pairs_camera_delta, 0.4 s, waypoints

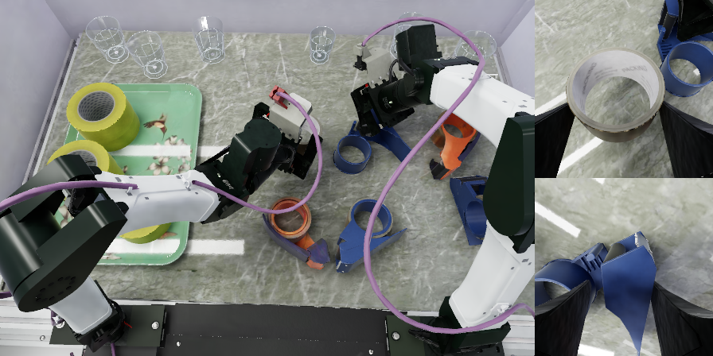R 235 -123 793, -28 2 96, 84 -48 26, 59. L 56 -82 719, 55 -57 61, 81 53 -24, 84. Camera 731, -2 -40 -92

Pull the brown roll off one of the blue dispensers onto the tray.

R: position x=+28 y=-30 z=-71 rotation rx=+7.8 ry=+3.7 rz=+8.3 grip=+1 | L: position x=-54 y=-20 z=+11 rotation rx=+2.2 ry=-2.1 rz=-8.3 grip=-18
